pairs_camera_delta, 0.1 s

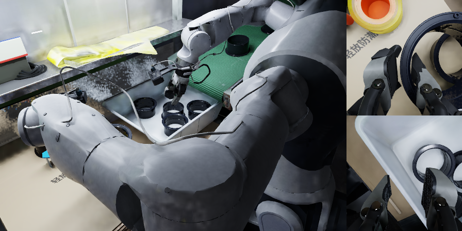R -4 -59 944, -32 81 50, -31 -59 75, 40. L -229 73 686, -6 24 97, 98 -15 10, 12. Camera 746, 0 -81 -59

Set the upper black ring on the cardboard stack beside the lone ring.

R: position x=+2 y=+9 z=+20 rotation rx=-0.1 ry=+5.1 rz=+2.9 grip=+1 | L: position x=-8 y=+20 z=-25 rotation rx=-0.7 ry=-2.4 rz=-2.3 grip=-12
